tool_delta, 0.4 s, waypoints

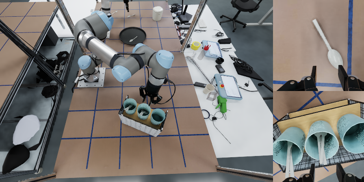R 65 658 282, -18 95 -26, 82 0 -57, 40. L -119 940 1872, 16 98 10, 3 10 -99, 40. Camera 1022, 0 88 48, 100 0 0

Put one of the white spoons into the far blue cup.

R500500499500500500499 L352436507498485437499
